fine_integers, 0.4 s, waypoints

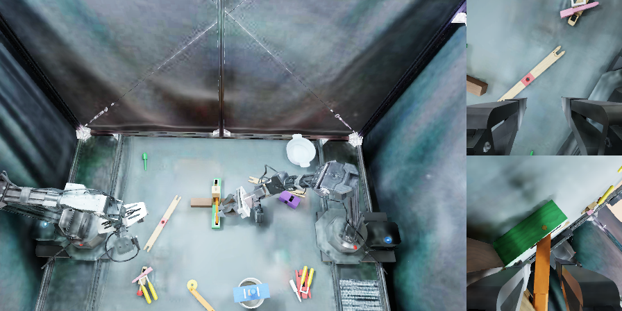R 77 -4 56, -32 86 -41, -79 0 62, 21. L -2 269 190, -1 -14 -99, -37 92 -13, 39. Camera -253 -18 1228, 43 -3 -90, 1 -100 3
7728,-394,5641,-13615,20216,15405,2116,-231,26855,19048,5865,-30448,2202,3870

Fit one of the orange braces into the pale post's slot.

9227,-2693,7915,-13813,20021,15365,2074,-4561,22805,16471,6848,-29428,2390,3940
